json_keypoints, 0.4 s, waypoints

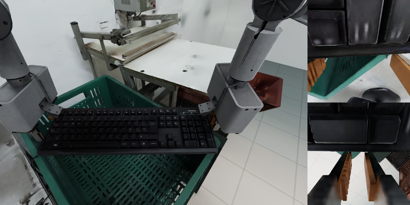R 559 -166 167, 10 -1 -99, 99 1 10, 12. L 553 299 165, 0 13 -99, -100 -3 0, 64. Base. Camera 296 0 481, 75 1 -66, 0 -100 -1
{"right": {"points": [546.7, -164.1, 286.8, 543.1, -166.1, 165.8, 575.2, -165.6, 169.1]}, "left": {"points": [552.7, 283.8, 283.6, 510.7, 298.2, 164.4, 594.8, 300.7, 164.8]}, "base": [0.0, 0.0, 0.000]}

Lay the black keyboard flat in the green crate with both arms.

{"right": {"points": [516.4, -136.6, 285.0, 505.7, -137.1, 164.4, 537.2, -141.3, 165.8]}, "left": {"points": [578.4, 302.2, 283.7, 540.9, 326.4, 164.9, 622.8, 317.3, 165.8]}, "base": [0.0, 0.2, 0.001]}
